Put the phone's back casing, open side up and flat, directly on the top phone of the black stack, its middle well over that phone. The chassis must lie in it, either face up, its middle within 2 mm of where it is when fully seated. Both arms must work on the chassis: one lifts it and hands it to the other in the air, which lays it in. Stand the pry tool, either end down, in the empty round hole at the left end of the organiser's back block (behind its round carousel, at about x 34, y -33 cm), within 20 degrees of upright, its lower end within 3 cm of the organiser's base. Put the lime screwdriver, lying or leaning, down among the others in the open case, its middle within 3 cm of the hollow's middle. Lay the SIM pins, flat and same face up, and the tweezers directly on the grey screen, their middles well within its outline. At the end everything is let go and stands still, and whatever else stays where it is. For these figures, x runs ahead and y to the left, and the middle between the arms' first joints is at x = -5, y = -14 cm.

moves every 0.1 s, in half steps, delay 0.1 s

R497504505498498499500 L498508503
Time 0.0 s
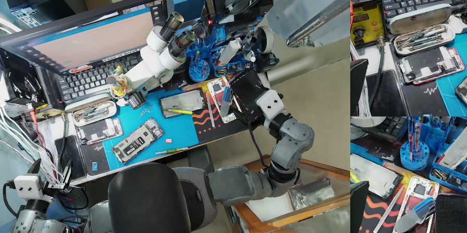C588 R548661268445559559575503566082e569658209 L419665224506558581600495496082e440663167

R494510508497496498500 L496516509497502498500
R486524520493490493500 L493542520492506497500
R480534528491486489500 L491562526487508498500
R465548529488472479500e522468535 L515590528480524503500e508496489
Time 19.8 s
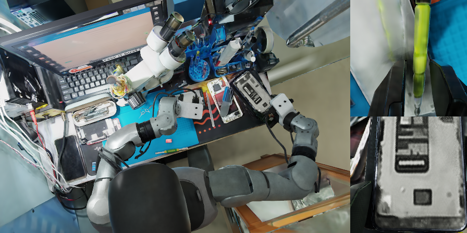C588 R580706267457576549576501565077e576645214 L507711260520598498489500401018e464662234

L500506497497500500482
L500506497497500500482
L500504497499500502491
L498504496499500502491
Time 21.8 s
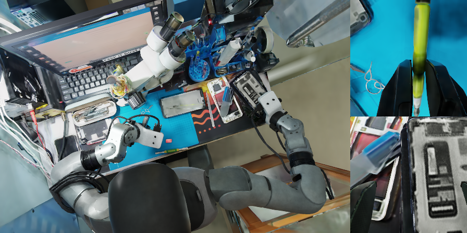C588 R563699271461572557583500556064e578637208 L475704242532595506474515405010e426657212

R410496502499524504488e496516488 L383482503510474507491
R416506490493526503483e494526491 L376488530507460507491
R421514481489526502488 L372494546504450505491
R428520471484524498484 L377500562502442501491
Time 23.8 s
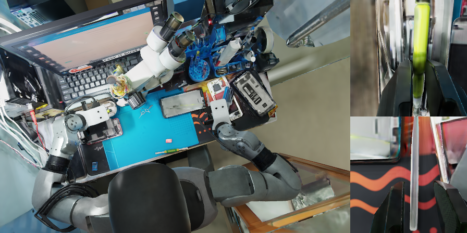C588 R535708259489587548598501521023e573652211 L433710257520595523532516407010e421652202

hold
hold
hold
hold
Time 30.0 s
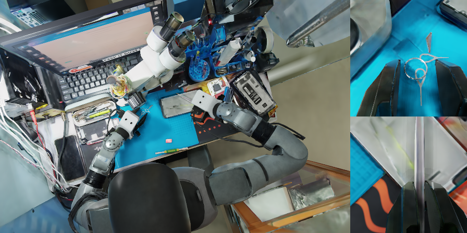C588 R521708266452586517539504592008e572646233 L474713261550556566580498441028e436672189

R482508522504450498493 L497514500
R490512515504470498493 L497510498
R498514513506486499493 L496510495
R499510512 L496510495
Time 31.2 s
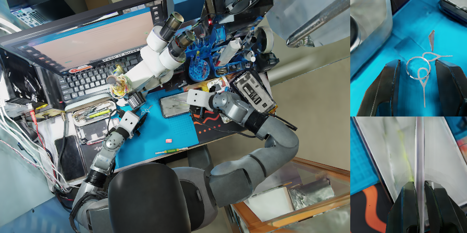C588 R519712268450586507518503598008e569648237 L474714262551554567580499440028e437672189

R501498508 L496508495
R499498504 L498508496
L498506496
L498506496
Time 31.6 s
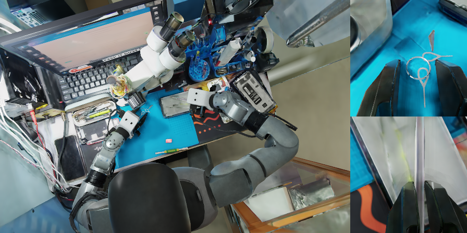C588 R519712269450586508519502598008e569648238 L474714262551554567580499440028e437672189

L498506496
L498506496
R497498500500498500514 L498506496497498500482
R497498500500498500511 L498506496497498500482
R498498499500498500507 L498506496497498500490
L500506497497500500492
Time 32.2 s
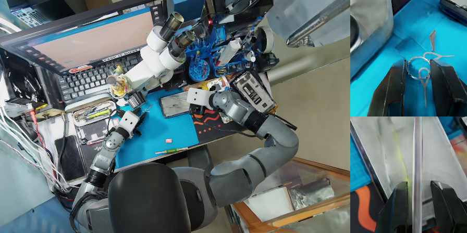C588 R519711270450586508519501598018e569648238 L474714262551554567580499440019e437672189

L500506497497500500492
L499506494497500500492
R501492498 L501500498
R501484498 L502496501
R500478500 L500484497
R498476499 L496472492
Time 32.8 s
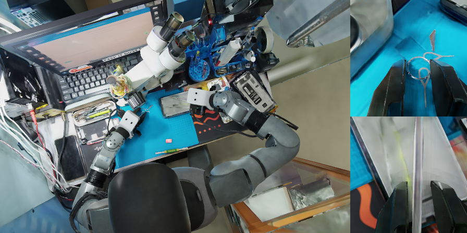C588 R519709270451587508518500598018e569647238 L474714261550556566580499440019e436672189

R498484499 L494470491
R498490499 L495470497
L501472506508500496490
L503476510508500496490
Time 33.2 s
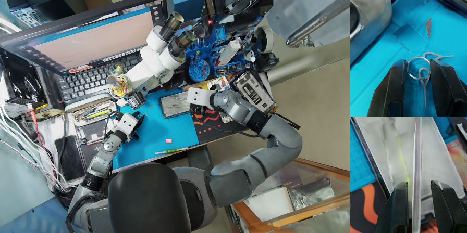C588 R519707269451587508518501598018e570645238 L472713258549559564580498440019e435670187

L506480512508500496490
L505482511508500496490
L505482511507500497490
L505482511507500497490
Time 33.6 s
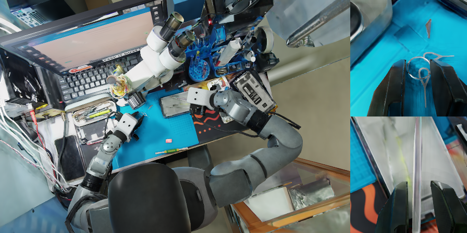C588 R519707269451587508518501598018e570645238 L472712258549559564580498440019e435670187

L505484511505500496490
L501490508
L501492506
L500496503
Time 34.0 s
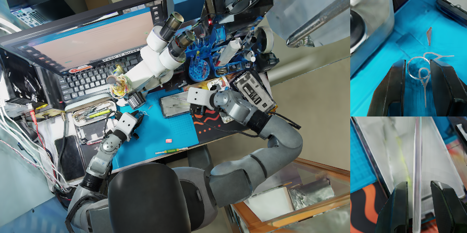C588 R519707269450586508518501598018e570645238 L472711259550557566580498441019e434670188

hold
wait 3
R499498494500498503500
R495496489501494506500
R485492472501486513500 L505498493
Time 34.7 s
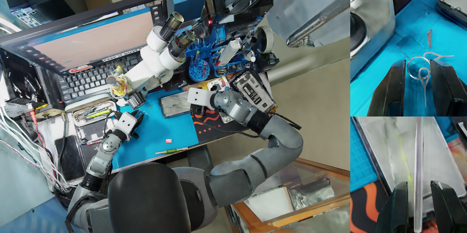C588 R519707268450586507518502598018e571645237 L472710260550557566580498441019e435670187

R477490459500480517500 L511496488
R474490437500472524500 L526494474500504500490
R470490422501468530500 L538494461
R468492406502468536500 L562490454500510500490
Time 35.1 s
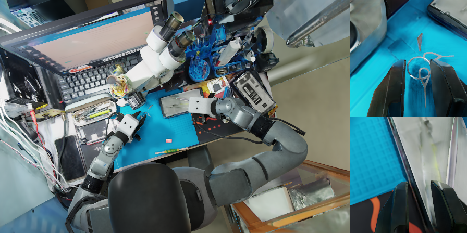C588 R516706258439579498505506600018e573644233 L476709256551555566580498440019e435670186

R467492401501470537500 L580486453502514501490
R472494392498474538500 L596492465499520502490
R474494388497478539500 L606500472496522502490
R484504395497484532500 L606506492495524504490
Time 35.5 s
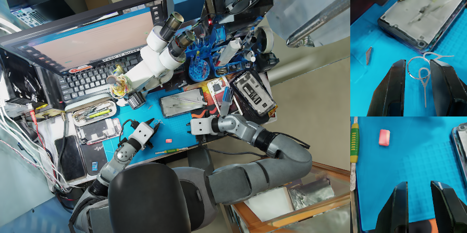C588 R512705240424564487489506599018e575645225 L492706252558554561573498432019e439673187

R487510405497486525500 L605512501497526505490
R492512428497490515500 L590516525497522508490e561530566
R497512446497494508500e498516469 L577520540497516508490e563522570
R500510466496496502500e498512479 L534524556495504507490
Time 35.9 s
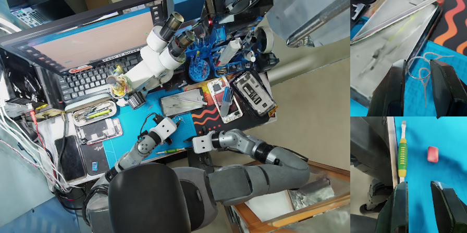C588 R510707228418555483483505598018e575647219 L509705257565554554564500423019e447678198

R499506480 L494530560494494505490
R499502487 L485528538494492501490
R498502486 L496520517
R498502486 L503514500
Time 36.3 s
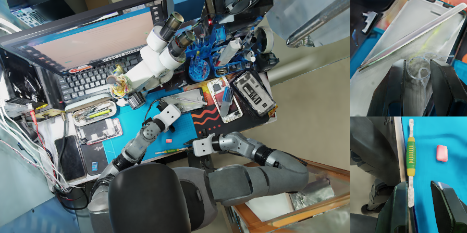C588 R511707228418555483483504598018e575648218 L507710265561557555567500426019e452679204

R499502487 L507510497
R500502493 L508506496
R499500494 L508504496
L508502496
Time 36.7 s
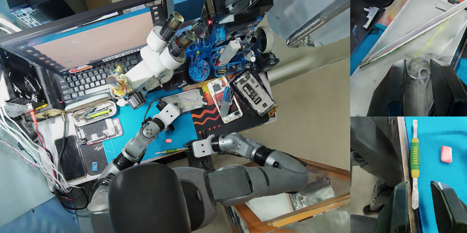C588 R510708226418555482482506598018e575648217 L507711265561556555567499426019e452679204

L506502495
L506502495
L506500495
L505502496
L504502498
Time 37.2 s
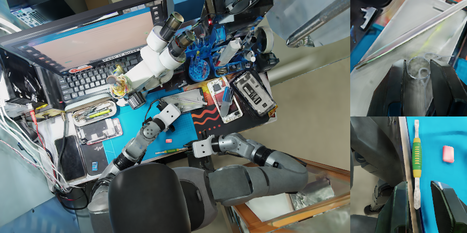C588 R510708226418555482482506598018e575648217 L508711265562556555567499426019e452679204

hold
hold
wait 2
R503514500 L500500503
R503526500502496501500 L499500504
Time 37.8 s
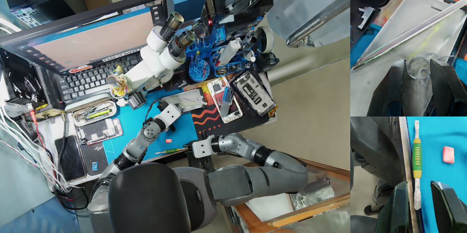C588 R510708226418554482482506598018e574649217 L508711265562557554567499425019e452679204

R506536499 L500500507
R507538500 L497500510
R507526497 L497500510502498501514
R506516499 L498500506500498500507
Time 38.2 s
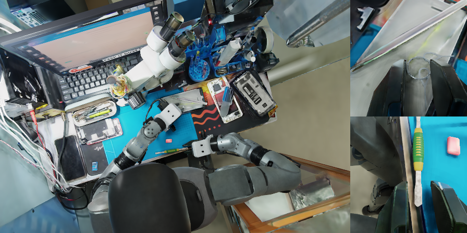C588 R510713226418554481481505598018e572653217 L509711265562557554566499425022e452679205

R503506500 L498492503
L496486502
R502502501500500500482 L503476478502504501500
R502502501500500500482 L510472455502510501500
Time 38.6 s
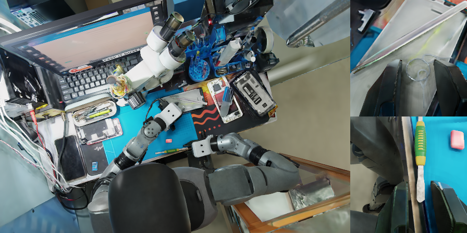C588 R511714225418554481480505598006e572653217 L508710265562557554566499425026e451679203

R502494501500500500495 L491474430500506500500
R502486501498500499495 L469478419
R499468502500500500495 L439478434501494498500
R498456503 L422472457504492498500
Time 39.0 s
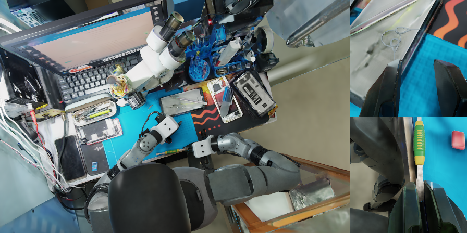C588 R511712225419555480479505598006e573652217 L503708251562558552565498424025e445677194

R497458505 L413470478505488496500
R495468507 L412472482505490496500
R495480507 L433474494505492496500
R497490505 L453480501504494498500e485478472
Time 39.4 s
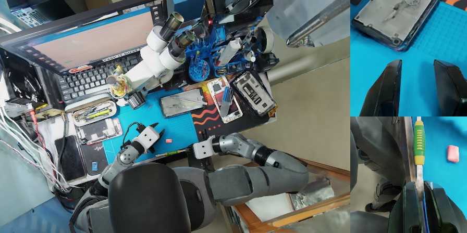C588 R511707225419555480479505598006e575648218 L488705246559558557570499428025e437671184

R497496505 L478486504e499494484
R499498504 L486494502
R499496504 L493496503
R498496503 L497498500
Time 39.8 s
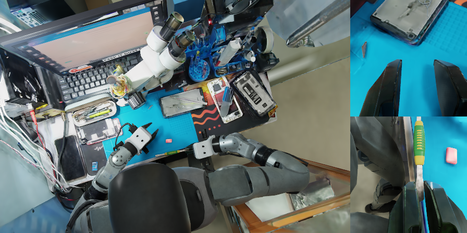C588 R511707225419554480479505598006e575647218 L485703247559556558571499429025e436669181

R499498502
hold
L496500499
L496502499
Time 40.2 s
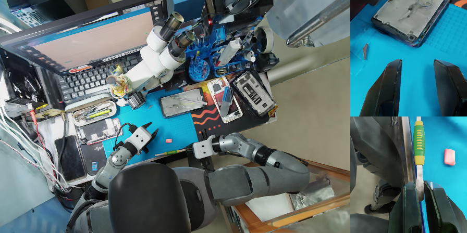C588 R511706226418554480480505598006e575647218 L485703247559556558571499429025e436669181

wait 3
R500500503e500500503
R499498504504494501495e499498509
R496496509510488500495e499498519
R494494513516480499495e499496526
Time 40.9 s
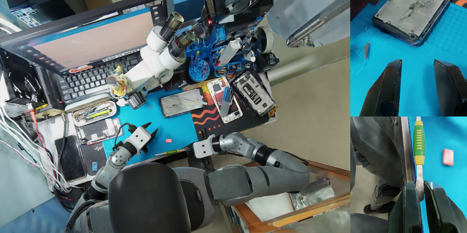C588 R511706227418554480478503597006e575647220 L485703247559556558571499429025e436669181

R494494515521472498495e497494535
R494492518527468497495e495490541
R497490522532464496495e495484545
R497488525536460494495e494478547
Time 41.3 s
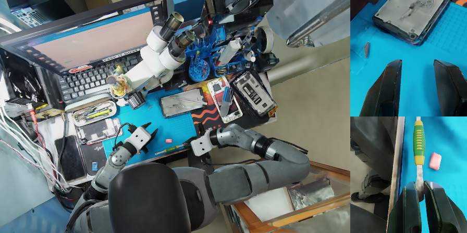C588 R510704231424559475461488591006e574645226 L485703247559556558571499429025e436669181

R498486533541458495495e491472550
R502484538543458491495e490466549
R508482545547458489495e489460546
R509476550550458489495e489454539
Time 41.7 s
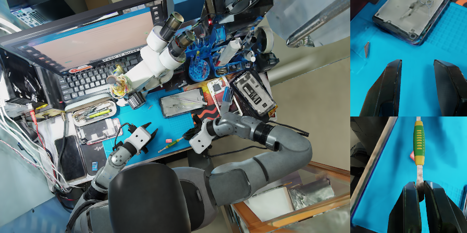C588 R510701239433570474439468572006e573639235 L485703247559556558571499429025e436669181

R512474560554460487495e488450534
R513468565556462486495e489446526
R513462568556466486495e490444517
R515456572558470487495e491442509
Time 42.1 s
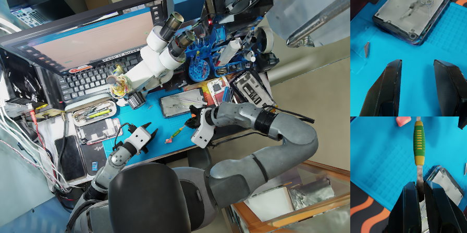C588 R512695251444582486422454542006e571629240 L485703247559556558571499429025e436669181

R515450572558472487495e493444500
R515446572558476487495e496448492
R513442568555478488495e497454483
R513436565554482489495e501460478
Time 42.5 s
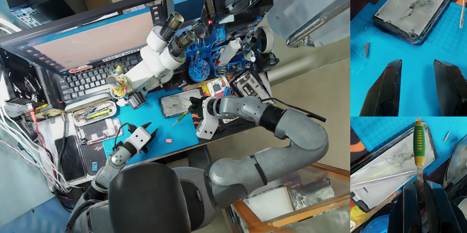C588 R515685264451587507414451512006e570620240 L485703247559556558571499429025e436669181

R512434563552486493495e502466472
R509432556551488494495e505472469
R505432552550490496495e505478469
R501430550548490498495e506486470
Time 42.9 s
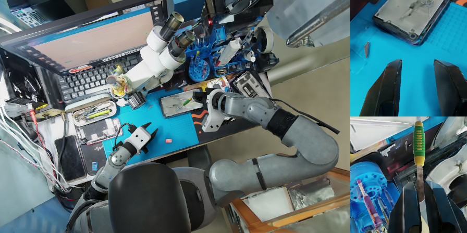C588 R517675272454584528412454492006e570614235 L485703247559556558571499429025e436669181

R499432546544492500495e506492470
R503442537536496501495e507498473
R506456526527498500495e506502477
R506466519523498499495e506504482
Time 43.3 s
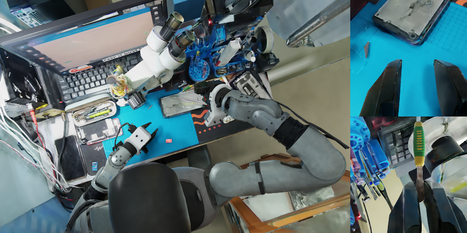C588 R517664279451575544413456479006e571612230 L485703247559556558571499429025e436669181

R504472518518498498495e504504488
R504482515513500499495e503502492
R502488511510500500495e501500498
R501488513507500500495
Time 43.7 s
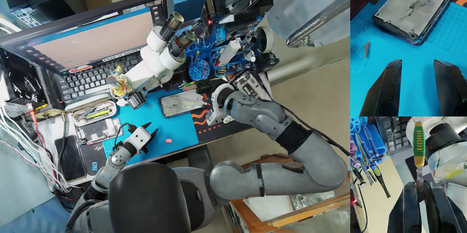C588 R517662279451573547413458476006e572612228 L485703247559556558571499429025e436669181

R500486514507500500495
R500486514507500500495
R500486514509500501495
R499490512507500500495
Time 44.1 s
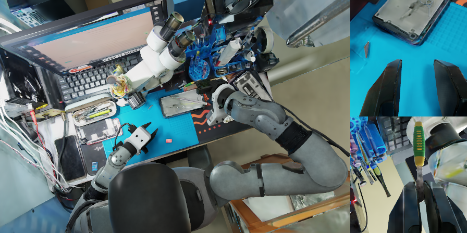C588 R517661279451573548413458475006e572612228 L485703247559556558571499429025e436669181

R500492510
R501496506
hold
hold
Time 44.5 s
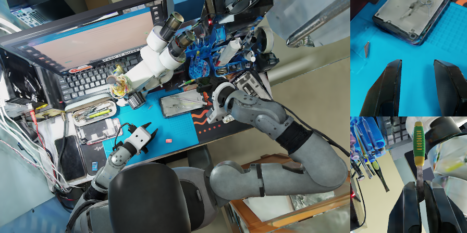C588 R517660281451572550413458474006e572612228 L485703247559556558571499429025e436669181

hold
R497498508503498500495
R497498515506496502495
R493496537513490502495
R492496553519484501495
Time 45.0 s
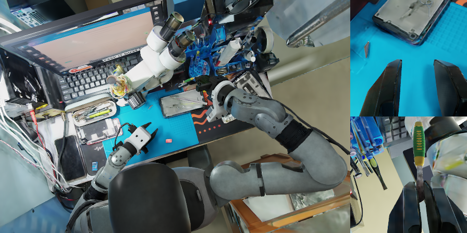C588 R516659283449569551414459470006e571613231 L485703247559556558571499429025e436669181

R487500574528472495495
R486502588537464489495
R486512588539452479495
R491518582539446469495
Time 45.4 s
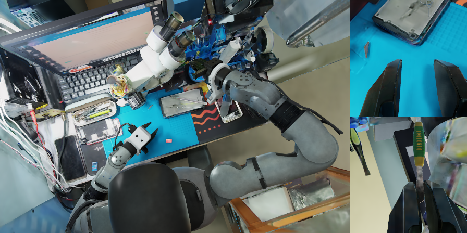C588 R511661297440562550423470444006e567615241 L485703247559556558571499429025e436669181

R498526565535442458495
R506530553530444450495
R515524540524452453495
R518518533518460457495
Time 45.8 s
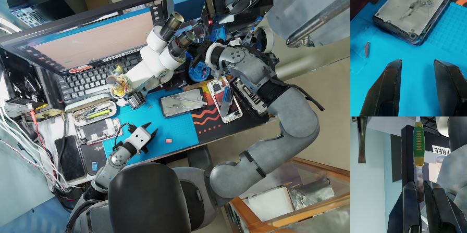C588 R509666306439569539445499416006e561617250 L485703247559556558571499429025e436669181

R520510524513474468495
R516504516509482477495
R510498510505492489495
R504496505503496495495
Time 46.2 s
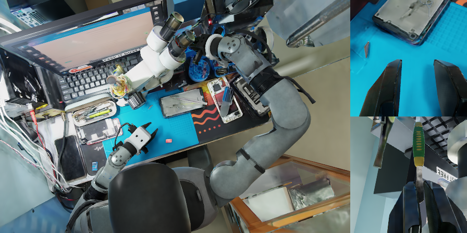C588 R512668309445576535458511410006e558618254 L485703247559556558571499429025e436669181

R500494503
R499492504
R498492503
R498492503
